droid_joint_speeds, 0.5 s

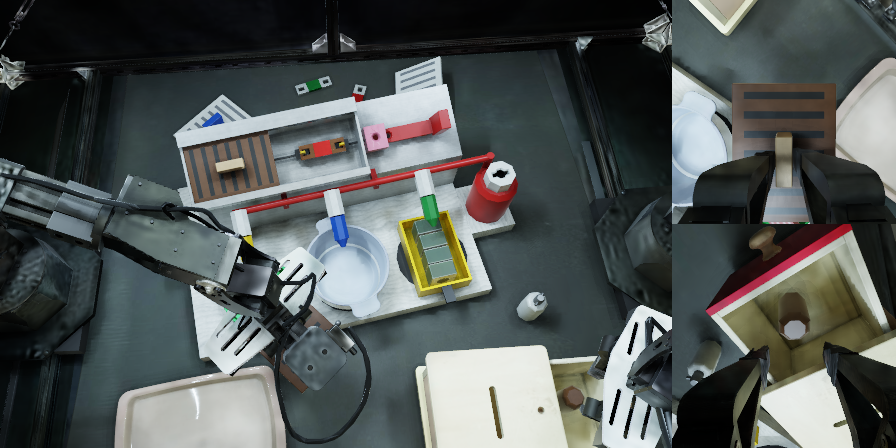R joints 46 -11 33 0 67 -103, -201 -271 129, 1 0 -100, -87 49 -1, 36. L joints -16 6 15 -1 56 30, -111 79 130, -8 -21 -98, -70 71 -9, 12. Camera -283 18 805, 42 0 -91, -5 -100 -2

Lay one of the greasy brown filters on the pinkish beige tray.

[0.00, 0.00, 0.00, 0.00, 0.00, 0.00, 0.43, -0.16, -0.01, 0.17, -0.17, -0.10, 0.36, 1.00]
